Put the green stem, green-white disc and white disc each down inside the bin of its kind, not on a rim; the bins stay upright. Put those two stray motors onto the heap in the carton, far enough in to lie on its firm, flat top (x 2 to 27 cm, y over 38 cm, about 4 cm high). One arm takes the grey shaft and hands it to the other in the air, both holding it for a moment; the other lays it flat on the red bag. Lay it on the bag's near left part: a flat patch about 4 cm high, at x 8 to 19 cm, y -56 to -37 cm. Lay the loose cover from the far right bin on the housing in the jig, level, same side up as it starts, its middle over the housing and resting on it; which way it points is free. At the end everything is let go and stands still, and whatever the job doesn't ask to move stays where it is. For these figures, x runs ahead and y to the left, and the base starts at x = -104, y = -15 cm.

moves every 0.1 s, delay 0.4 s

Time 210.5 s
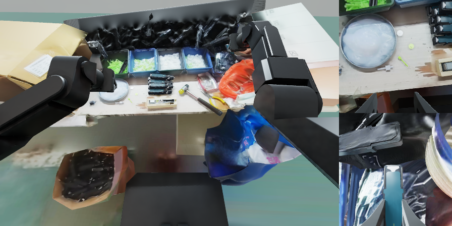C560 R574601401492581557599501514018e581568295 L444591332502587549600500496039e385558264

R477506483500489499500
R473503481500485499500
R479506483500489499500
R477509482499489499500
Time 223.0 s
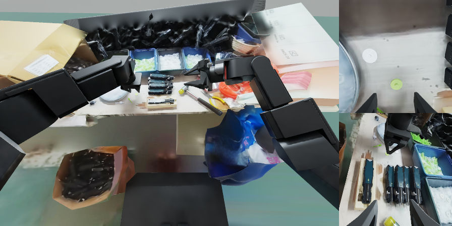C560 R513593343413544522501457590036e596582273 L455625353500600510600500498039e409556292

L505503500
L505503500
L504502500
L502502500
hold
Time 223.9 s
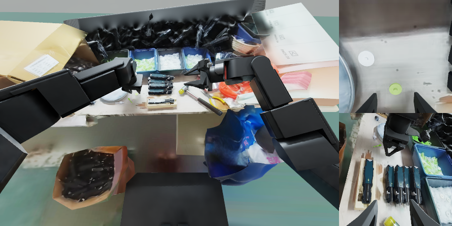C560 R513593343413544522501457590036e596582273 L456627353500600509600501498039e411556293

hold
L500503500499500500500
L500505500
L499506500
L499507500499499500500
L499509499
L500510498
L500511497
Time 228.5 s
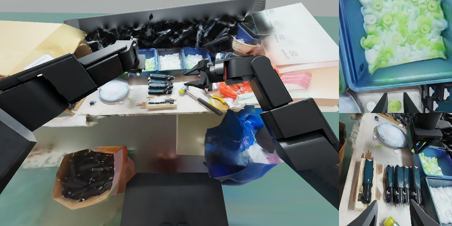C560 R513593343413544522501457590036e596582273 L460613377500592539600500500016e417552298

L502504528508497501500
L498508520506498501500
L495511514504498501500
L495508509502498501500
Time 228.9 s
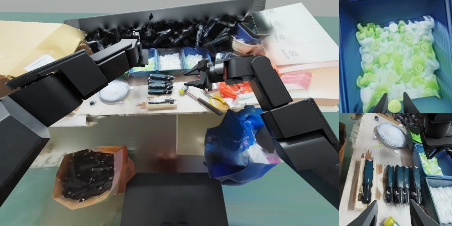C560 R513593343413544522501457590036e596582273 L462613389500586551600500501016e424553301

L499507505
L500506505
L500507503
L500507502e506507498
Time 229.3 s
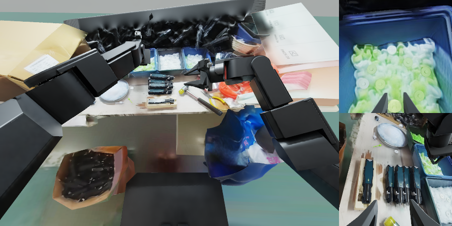C560 R513593343413544522501457590036e596582273 L462617396498581558600500503016e431554303

L501508501501499500500e506508498
L503512499
L503513498
L502509499
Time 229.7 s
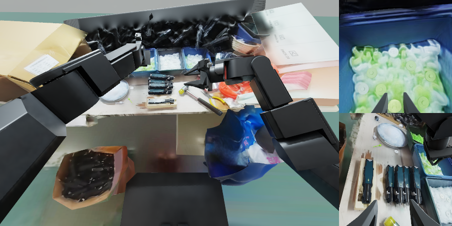C560 R513593343413544522501457590036e596582273 L462618398497580559600501503016e433554304

L502506498
L502504499
L503503499
L503503499
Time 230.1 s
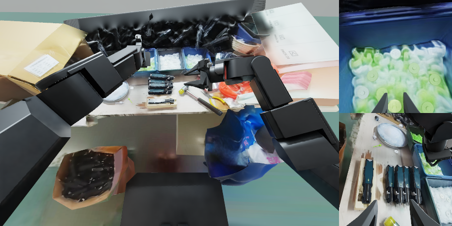C560 R513593343413544522501457590036e596582273 L461620398497580560600501504016e434556303

L502503499
L502503499
L502502499
L501502500
L501502500
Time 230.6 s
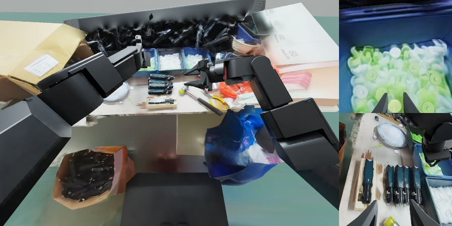C560 R513593343413544522501457590036e596582273 L462621398497580560600501504016e435556303

hold
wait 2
L500501500500500500514
L500501499500500500514
L500501500500500500509
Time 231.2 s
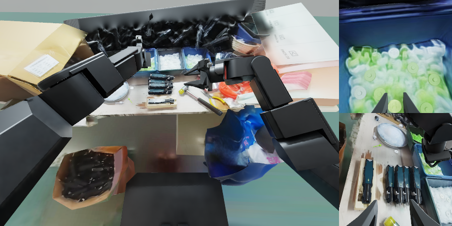C560 R513593343413544522501457590036e596582273 L462621398497580560600501504016e435556303

hold
hold
hold
L499488500499504501500
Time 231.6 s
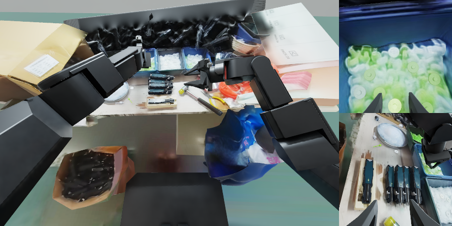C560 R513593343413544522501457590036e596582273 L462621398497580560600501504028e435556303

L499476500498508502500
L496459502499514504500
L488451502498517505500
L486453502500518506500
L488466496500517506500
L490486486497518506500
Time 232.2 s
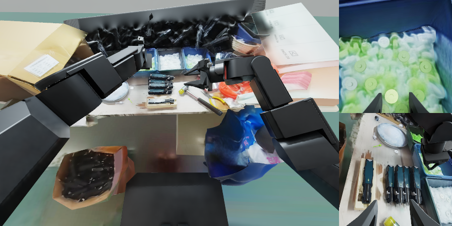C560 R513593343413544522501457590036e596582273 L464621394501584554600501496028e432555303

L489492483497518506500
L485493483497517506504
L485492484497518506504
L486492485498517506500e481492493
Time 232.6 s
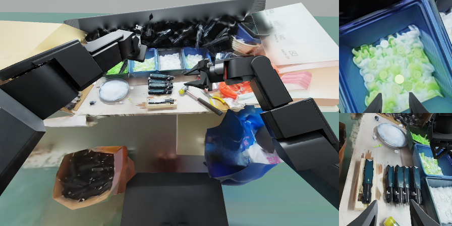C560 R513593343413544522501457590036e596582273 L462610391510588547596505471028e421547303

L486493485498517506500e483493493
L487496483497517505500
L485497482496516506500
L483496483496516507505
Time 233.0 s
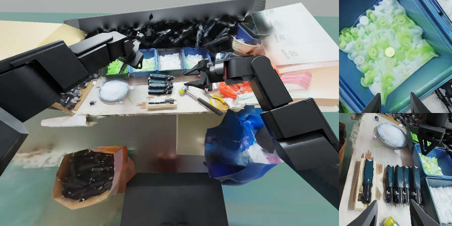C560 R513593343413544522501457590036e596582273 L459612382514592536584508446031e414545300

L485494485497517506505
L485496486497517506500
L483499486497516506500
L482505489497516507500
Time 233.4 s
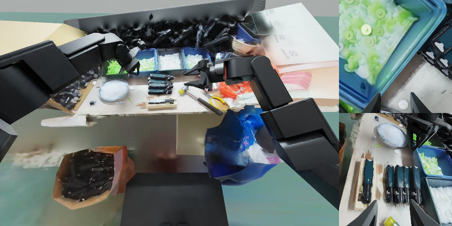C560 R513593343413544522501457590036e596582273 L456613373517596523567506426032e410543298

L481509491497515507500
L483513499497511506500
L488515504498508505500
L495512507499506505500
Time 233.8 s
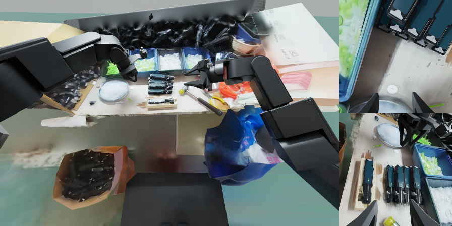C560 R513593343413544522501457590036e596582273 L455615364517598511543503410035e409540298

L497504507500504503500
L494502508501502503500
L492502509502502503500
L495503508501502502500
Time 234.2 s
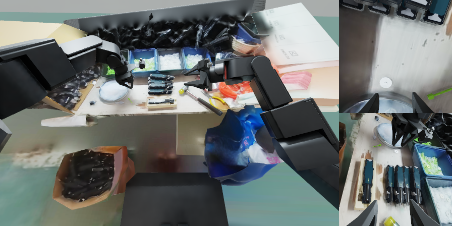C560 R513593343413544522501457590036e596582273 L451623360512599502526499403035e412540301

L496502507500502502500
L495502508501502503500
L495501508501502503500
L496501508501503503500
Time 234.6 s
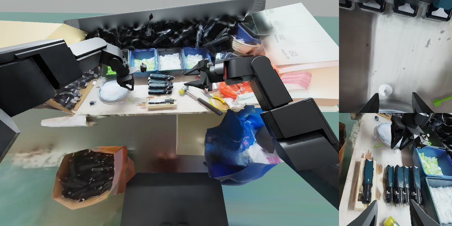C560 R513593343413544522501457590036e596582273 L450626361511599501523499403035e416541302

L495498509502502503500
L496497506
L495497504
L495497504
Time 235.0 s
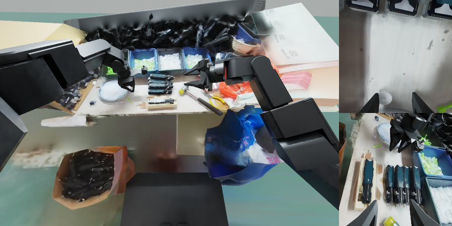C560 R513593343413544522501457590036e596582273 L451629361510599500519498402035e420541304

L495497504
L495497504
L495497504
L497497503
L498498502
L498499501
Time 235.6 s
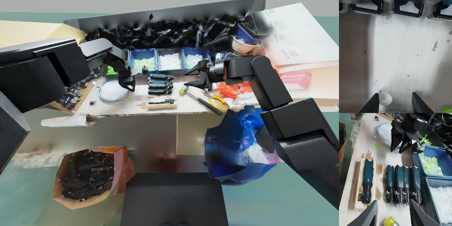C560 R513593343413544522501457590036e596582273 L451629362509600500518499402035e422541305

hold
hold
hold
L500501501
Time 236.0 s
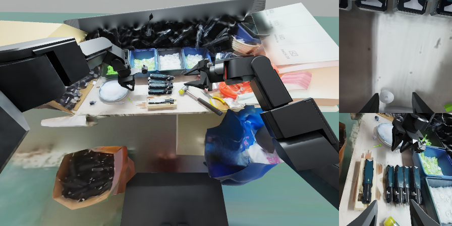C560 R513593343413544522501457590036e596582273 L450628363508600501518499402035e422540305

L499503502
L498504503
L497505503
L501504504
L501504504
L501505503
L500507501
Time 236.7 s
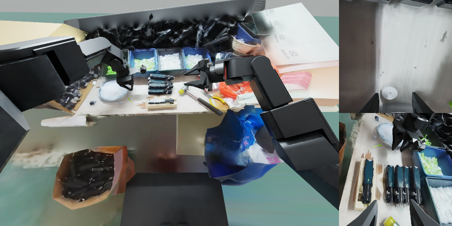C560 R513593343413544522501457590036e596582273 L448629363508600501518500402035e423540305

L501508499
L502509498
L502511498
L500500500500500500500
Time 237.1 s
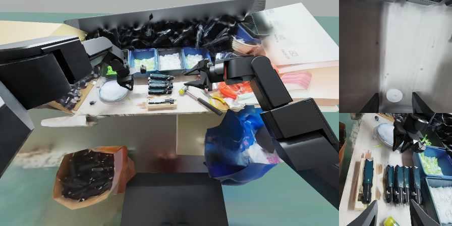C560 R513593343413544522501457590036e596582273 L448630365508600502518500402035e425540306

L500500500
L502503498
L502503497
L502503497499500499495
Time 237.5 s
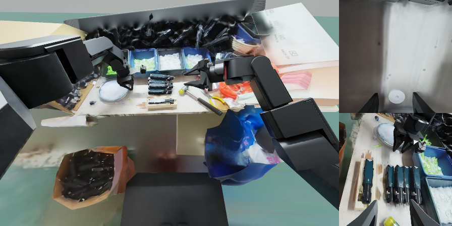C560 R513593343413544522501457590036e596582273 L448630365508600502517500402036e426540307

L502503497499501498495
L502503497499500498494
L500503498500500500494
L501503498500500499494
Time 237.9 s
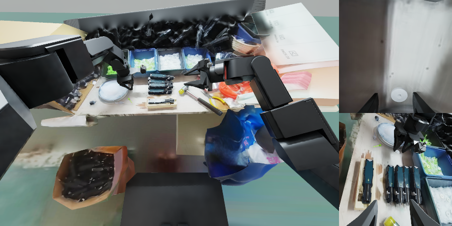C560 R513593343413544522501457590036e596582273 L447630366507600502518501402035e427540307

L501503497499500499494
L500503498499500500494
L499502499500500500494
L500502500500500500494
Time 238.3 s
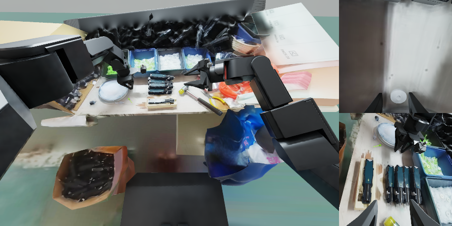C560 R513593343413544522501457590036e596582273 L448630366508600502518501402026e427540307

L499501500500500500494
L499501500500499500494
L500501500500500500495
L499501500500500500495
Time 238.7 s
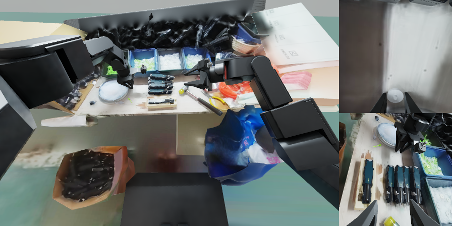C560 R513593343413544522501457590036e596582273 L448630365508600502517501401017e427540307

L499493500501497499507
L500486500502495498500
L501473499504493495500
L505465498504491494500
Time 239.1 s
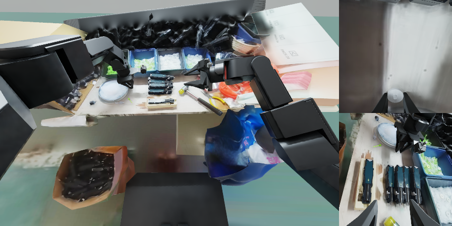C560 R513593343413544522501457590036e596582273 L448630365508600502517501401016e425540306

L508461496505492493500
L509462496505492494500
L511477495503497496500
L510492496502502498500
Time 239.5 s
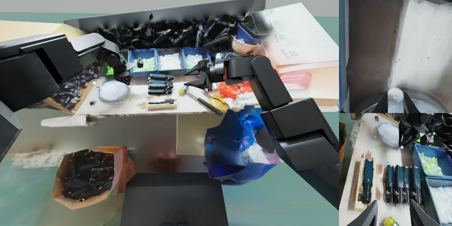C560 R513593343413544522501457590036e596582273 L445622366509599507529504404016e417538303

L508500498
L506501499
L504501499
L504501499
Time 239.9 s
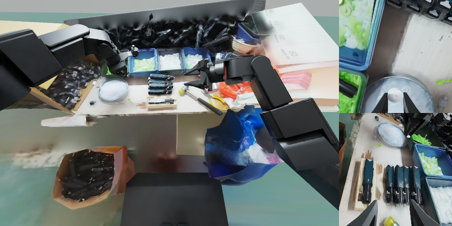C560 R513593343413544522501457590036e596582273 L446611366513598513539507408016e405536297

L504501499
L504501499
L503502499
L501502499
L500503499
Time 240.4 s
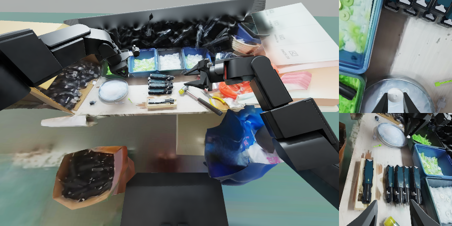C560 R513593343413544522501457590036e596582273 L447610365513598513539507408016e405536297

L501502500
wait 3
L505500505501496498500
L512500509502493497500
L524500514503490496500
L536500517504487494500
L530500510503493495500
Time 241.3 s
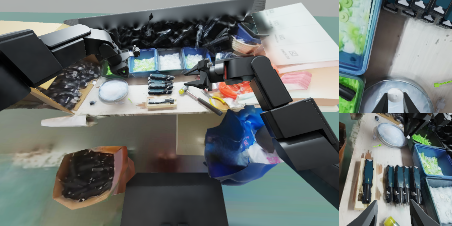C560 R513593343413544522501457590036e596582273 L447610366514598514540507409016e406537297

L529500509503494495500
L529499516505488495500
L527500510503493496500
L532500509503494495500
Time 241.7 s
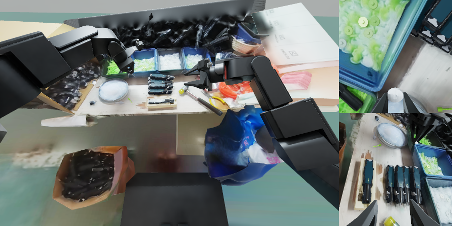C560 R513593343413544522501457590036e596582273 L455610372516596522555510417016e409540299

L529499517505488495500
L524500510503493496500
L529500510502493496500
L526500517504487495500
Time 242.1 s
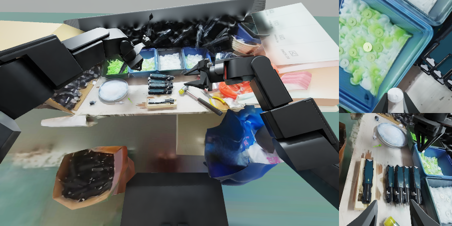C560 R513593343413544522501457590036e596582273 L462609377517594530567511426016e413542300

L522501512503492496500e519512504
L526502511503493497500e524513505
L523503518504486495500
L518503513502491497500
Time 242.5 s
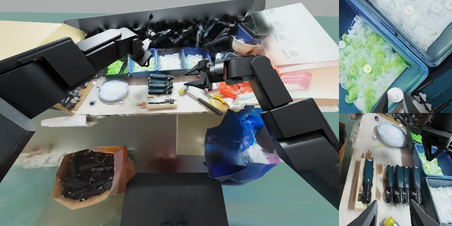C560 R513593343413544522501457590036e596582273 L471608383518591538578510438016e419545302

L524502512502492497500
L521501519505485497500
L516503513503490498500
L524506509502493497500
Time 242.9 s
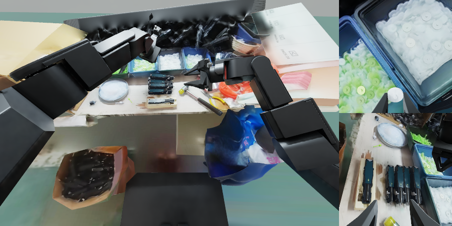C560 R513593343413544522501457590036e596582273 L481607389518587546587508451016e428549304

L517508515504487496500
L511510510501490498500
L512515503501493498500
L502518505503491498500
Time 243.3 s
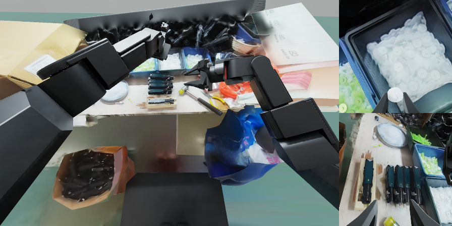C560 R513593343413544522501457590036e596582273 L490606394516583553593506464016e439551307

L500523502500491499500
L502517499499495500500
L502512499500496499500
L499511500501496499500
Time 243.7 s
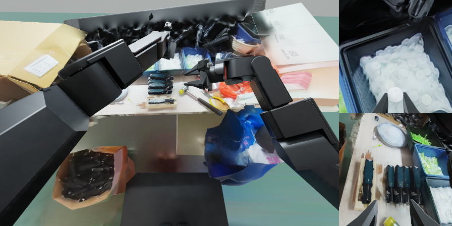C560 R513593343413544522501457590036e596582273 L495609399512579561598502479016e449552308

L499514498499497500500
L501514497499497500500
L501511499500497499500
L501511499500497499500
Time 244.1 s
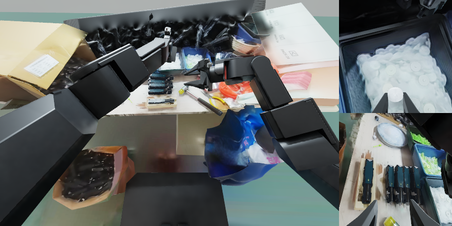C560 R513593343413544522501457590036e596582273 L495613400509578562599501484016e453554307

L500512498
L501509497
L501506498
L501504498
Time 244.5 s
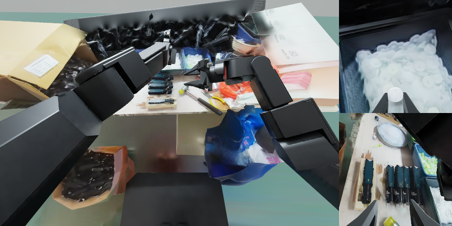C560 R513593343413544522501457590036e596582273 L495616400508577563599500487016e455555307

L501503499
L502503499
L502503499
L502502499
